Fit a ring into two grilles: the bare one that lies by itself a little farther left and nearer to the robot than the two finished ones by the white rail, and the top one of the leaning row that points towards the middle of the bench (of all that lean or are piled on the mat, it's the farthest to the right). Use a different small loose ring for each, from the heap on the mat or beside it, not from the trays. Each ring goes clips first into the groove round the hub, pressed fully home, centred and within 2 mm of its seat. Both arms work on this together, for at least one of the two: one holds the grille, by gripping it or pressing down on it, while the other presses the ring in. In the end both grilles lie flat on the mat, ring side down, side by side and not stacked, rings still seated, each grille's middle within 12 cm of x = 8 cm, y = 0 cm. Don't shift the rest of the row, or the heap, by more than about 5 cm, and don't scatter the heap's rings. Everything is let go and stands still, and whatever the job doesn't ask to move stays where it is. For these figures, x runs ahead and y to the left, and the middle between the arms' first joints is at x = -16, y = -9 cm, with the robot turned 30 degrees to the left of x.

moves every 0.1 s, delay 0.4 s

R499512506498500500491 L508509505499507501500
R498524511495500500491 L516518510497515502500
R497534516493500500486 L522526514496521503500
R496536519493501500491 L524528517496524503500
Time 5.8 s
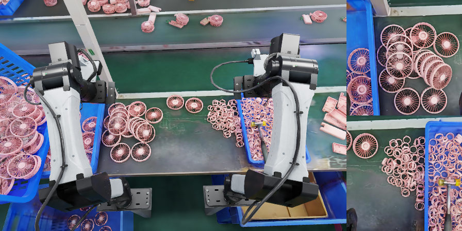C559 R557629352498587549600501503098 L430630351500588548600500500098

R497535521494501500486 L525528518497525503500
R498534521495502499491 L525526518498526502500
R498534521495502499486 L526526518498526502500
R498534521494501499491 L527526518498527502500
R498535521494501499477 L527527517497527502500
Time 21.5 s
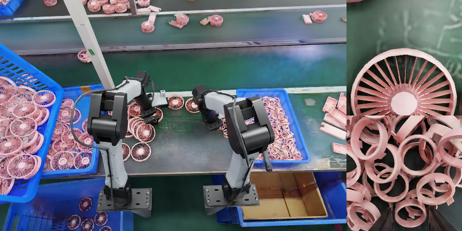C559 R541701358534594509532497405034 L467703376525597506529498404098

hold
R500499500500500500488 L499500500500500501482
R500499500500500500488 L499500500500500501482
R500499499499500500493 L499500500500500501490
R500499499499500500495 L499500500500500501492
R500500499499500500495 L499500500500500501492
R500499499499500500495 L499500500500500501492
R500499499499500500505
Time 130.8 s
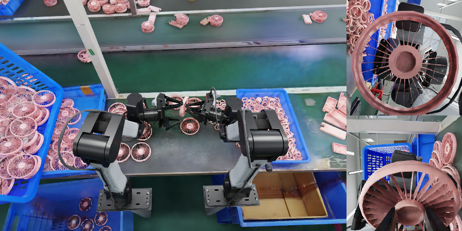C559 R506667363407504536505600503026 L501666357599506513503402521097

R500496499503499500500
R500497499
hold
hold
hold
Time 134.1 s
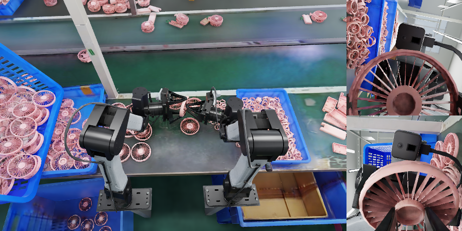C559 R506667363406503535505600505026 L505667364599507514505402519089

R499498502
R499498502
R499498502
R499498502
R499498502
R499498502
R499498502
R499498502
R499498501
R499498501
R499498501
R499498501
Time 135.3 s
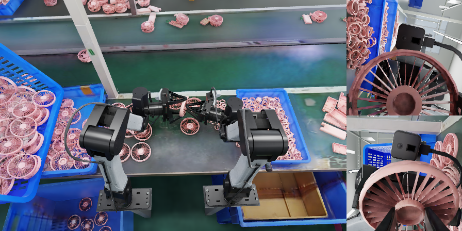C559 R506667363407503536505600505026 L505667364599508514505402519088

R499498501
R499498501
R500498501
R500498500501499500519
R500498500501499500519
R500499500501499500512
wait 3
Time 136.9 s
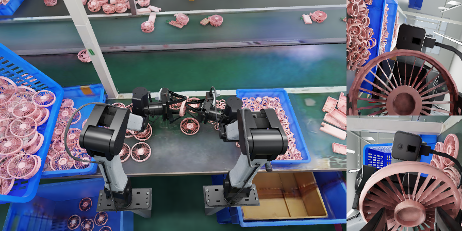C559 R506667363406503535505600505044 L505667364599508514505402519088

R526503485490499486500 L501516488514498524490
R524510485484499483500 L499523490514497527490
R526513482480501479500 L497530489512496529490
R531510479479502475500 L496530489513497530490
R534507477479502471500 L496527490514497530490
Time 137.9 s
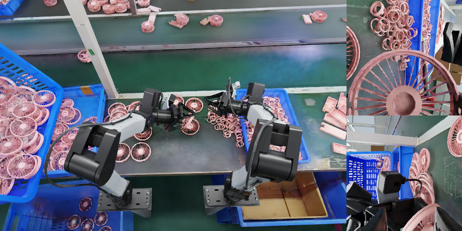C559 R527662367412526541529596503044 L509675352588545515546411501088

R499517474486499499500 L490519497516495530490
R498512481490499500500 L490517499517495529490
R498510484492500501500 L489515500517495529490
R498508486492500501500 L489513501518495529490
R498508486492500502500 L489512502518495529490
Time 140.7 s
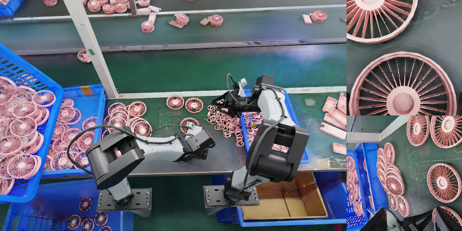C559 R535663362423554535554584490044 L512701334516586548596497473098

R499505492495501501500 L488454502504496504500
R500503494497501501500 L485462500503496506500
R500502496 L483476501502496507500
R500501496 L483480502502496507500
R500500497 L485482503503496507500
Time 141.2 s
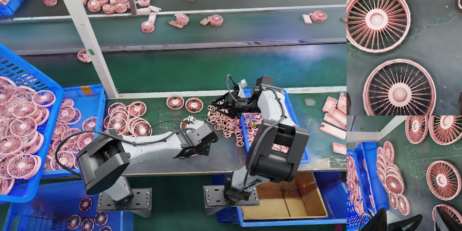C559 R535664361423554534553584488044 L513688334517586549596496474098

R500500497 L487479503503496505500
R500500497 L490478504504496504500
R500500497 L490481505504496503500
R500500497 L490484505504496504500
R499500497 L490486505504496504500
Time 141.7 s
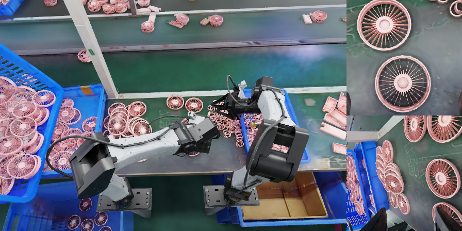C559 R535665360423554534553584487044 L511679333515587547596498474098

R499499498 L491485506504496503500
R499499499 L491484506505496503500
R500498499 L491485506505496503500
R500498499 L491488507505496503500
R500498499 L492491507505497502500
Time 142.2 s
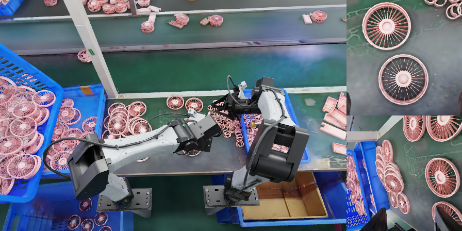C559 R535665360423554533553584486044 L511674332514587547596498474098

R499498500 L492493508505497502500
R499498500 L492493508505496502500
R499498500 L492494508505497503500
R499498500 L492494507505497503500
R499498500 L492495508505496503500
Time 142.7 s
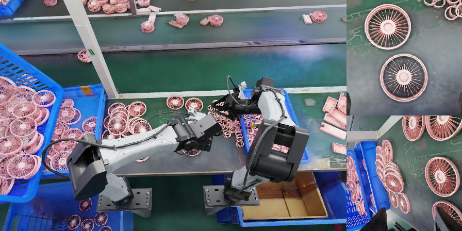C559 R535665360423554533553584485044 L511672331514587547596499474098

R499498500 L492494508505496503500
R499498500 L492494508505496503500
L492494508504497503500
L493494508504497502500
L493494508505497502500
L494494507505497502500
L494494507505497502500
L493494508505497502500
L493494508505497502500
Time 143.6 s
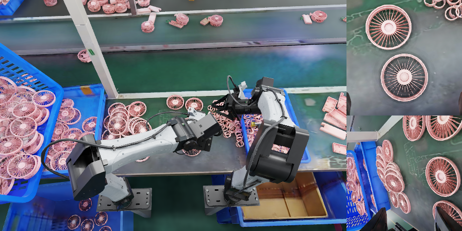C559 R535665360423554534553584485044 L511672331514587547596499474098

L493494508505497502500
L493494508505497502500
L493495508504497502500
L494495506504497502500
L496497504503498502500
L496497503502498502500
L497498504502498502500
L497498503
L498497503
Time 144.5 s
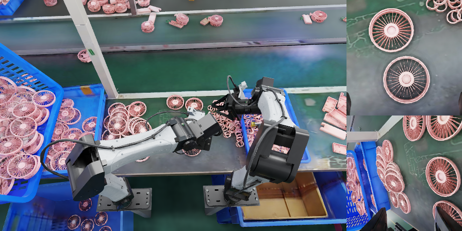C559 R535665360423554534553584485044 L510671332513586549597500475098

L498498503
L498498503
L498498503
L498498503
L498498503
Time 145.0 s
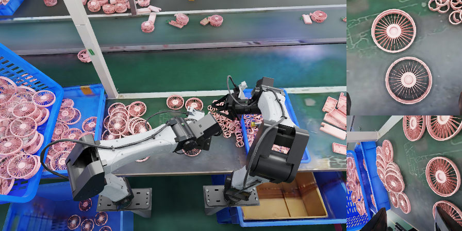C559 R535665360423554534553584485044 L509671332512586550597501475098

L498498503
L499499502
hold
hold
hold
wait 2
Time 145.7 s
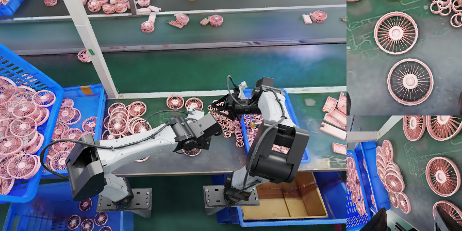C559 R535665360423554534553584485044 L509670333511585551597502476098

hold
hold
hold
hold
hold
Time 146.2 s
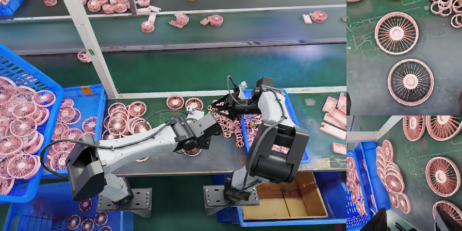C559 R535665360423554534553584485044 L509670333511585551597502476098

done
